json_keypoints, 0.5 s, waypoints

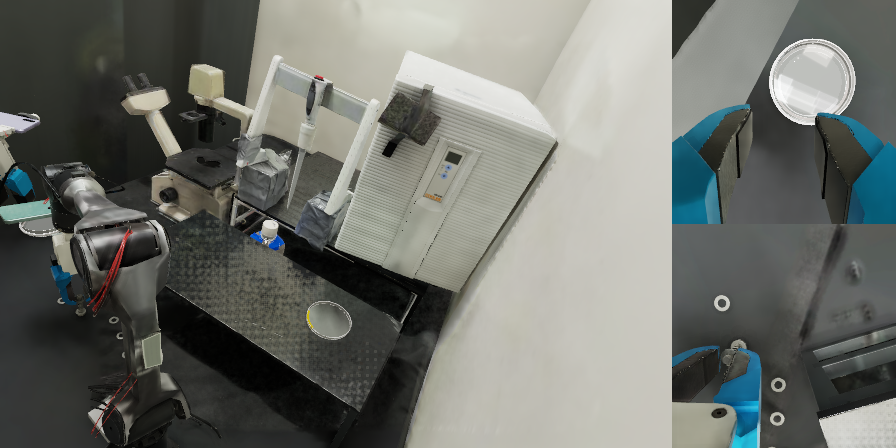R 152 54 60, 7 15 -99, 91 -42 1, 16. L 250 382 97, 27 13 -95, 39 -92 -1, 44. Camera -242 -525 782, 82 19 -54, 38 -88 27
{"right": {"points": [143.6, 36.3, 178.6, 136.2, 61.3, 60.1, 168.8, 46.4, 60.3]}, "left": {"points": [217.3, 367.3, 211.4, 262.5, 352.8, 96.6, 237.6, 412.1, 97.4]}}

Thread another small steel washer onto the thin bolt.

{"right": {"points": [144.0, 36.3, 181.3, 144.0, 60.4, 63.3, 163.3, 51.7, 63.4]}, "left": {"points": [217.4, 367.6, 211.3, 262.5, 353.7, 96.4, 237.6, 412.6, 97.3]}}
